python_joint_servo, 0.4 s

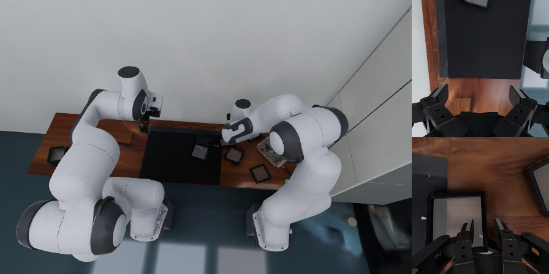R joints 20 13 5 -145 0 155 -29, 407 -116 56, -4 0 -100, 16 -99 -1, 29. L joints 0 -41 -1 -154 1 113 44, 330 309 311, 1 2 -100, -100 0 -1, 85. Camera -178 17 1156, 47 3 -88, 7 -100 1
right.servo_j([0.354, 0.220, 0.079, -2.529, -0.003, 2.711, -0.512])
right.gripper.move(0.029)
left.servo_j([-0.003, -0.719, -0.011, -2.690, 0.014, 1.978, 0.770])
left.gripper.move(0.085)

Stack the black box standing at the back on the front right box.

right.servo_j([0.358, 0.235, 0.072, -2.523, -0.031, 2.732, -0.499])
right.gripper.move(0.000)
